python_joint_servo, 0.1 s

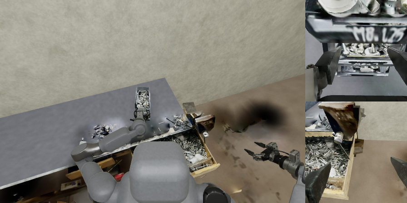R joints -125 39 110 93 42 -22 -75, 305 -561 225, 70 43 -57, 52 -85 -2, 88. L joints 8 -53 36 -109 -94 24 -72, 613 115 120, 80 1 -60, 1 -100 0, 67. Camera -95 11 1166, 62 2 -79, 2 -100 -1
right.servo_j([-2.188, 0.684, 1.920, 1.627, 0.728, -0.390, -1.313])
right.gripper.move(0.088)
left.servo_j([0.140, -0.924, 0.626, -1.909, -1.647, 0.418, -1.262])
left.gripper.move(0.067)

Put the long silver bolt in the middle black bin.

left.servo_j([0.139, -0.924, 0.628, -1.912, -1.649, 0.418, -1.264])
